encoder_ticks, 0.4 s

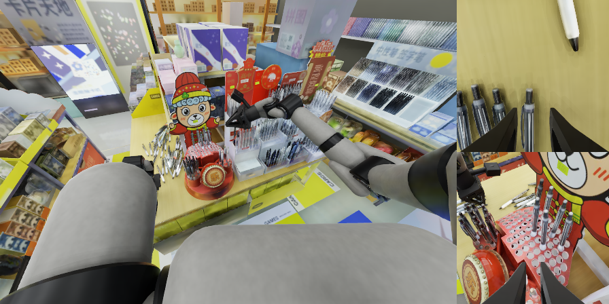R joints -34 25 -28 -102 16 36 -58, 579 46 332, 12 84 -53, 99 -15 -1, 11. L joints 3 23 20 -98 13 83 -10, 446 407 38, 20 5 -98, 27 -96 1, 24. Torso joints 709. Base. Camera 64 63 676, 71 -3 -71, -2 -100 2
1665,2336,1726,889,2226,2457,1390,11,2082,2304,2271,933,2199,2994,1932,24,709,0,0,2048

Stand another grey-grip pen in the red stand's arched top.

1665,2336,1726,889,2226,2457,1390,11,2041,2309,2247,1008,2192,2994,1924,26,709,0,0,2048
